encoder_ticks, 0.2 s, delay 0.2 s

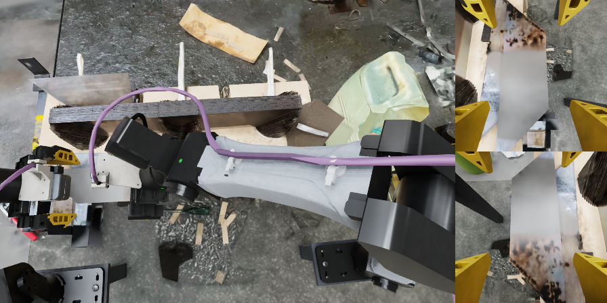R joints 63 115 74 -15 -13 -21, 188 140 43, 5 59 -81, 100 -4 3, 93. L joints 18 82 38 -56 37 115, 186 265 47, 5 -62 -78, -100 3 -8, 93. Camera 64 -12 575, 31 -6 -95, -9 -100 4
2766,3354,2886,1880,1905,1807,93,2251,2977,2478,1407,2470,3354,93

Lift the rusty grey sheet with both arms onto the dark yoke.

2763,3356,2889,1897,1907,1803,93,2245,2989,2472,1428,2471,3356,93
